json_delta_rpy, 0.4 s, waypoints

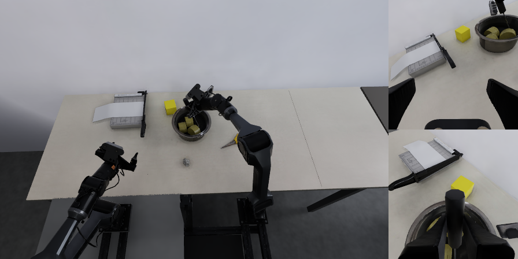R 467 -40 196, 45 61 -66, 80 -59 0, 22. L 224 243 221, 83 -20 -52, -37 -89 -26, 100. Camera -191 -31 1031, 53 -3 -85, -5 -100 0

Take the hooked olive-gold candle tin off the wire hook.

{"right": {"position": {"x": 3.4, "y": -7.6, "z": 94.2}, "rotation": {"roll": 1.1, "pitch": -1.2, "yaw": -5.7}, "grip": 0.00}, "left": {"position": {"x": 32.9, "y": -52.8, "z": 4.4}, "rotation": {"roll": 13.7, "pitch": 7.1, "yaw": -12.3}}}
